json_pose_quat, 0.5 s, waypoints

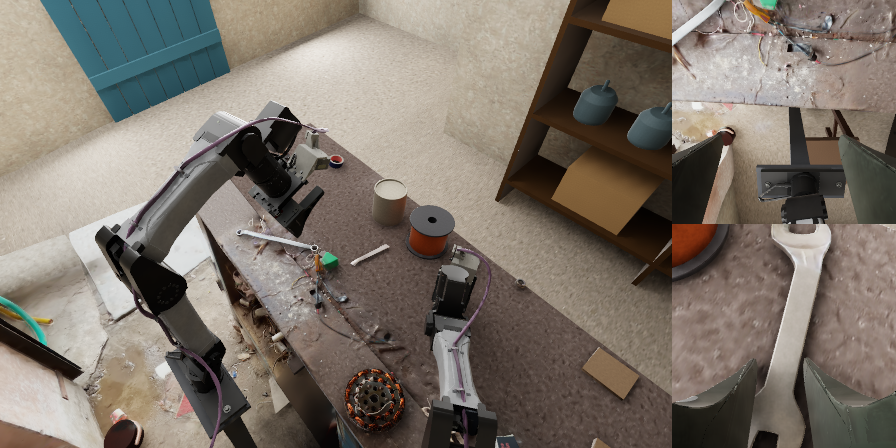R 599 99 14, 85 35 -40, 40 -92 2, 35. L 279 357 288, 45 0 -89, -1 -100 0, 87. Camera -4 -133 845, 45 53 -72, 76 -65 0
{"right": {"position": [0.599, 0.099, 0.014], "rotation": [0.101, -0.817, -0.176, -0.539], "gripper": 0.035}, "left": {"position": [0.279, 0.357, 0.288], "rotation": [0.000, 0.973, -0.005, 0.231], "gripper": 0.087}}

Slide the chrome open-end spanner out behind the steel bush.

{"right": {"position": [0.604, 0.100, 0.016], "rotation": [0.092, -0.813, -0.154, -0.555], "gripper": 0.042}}
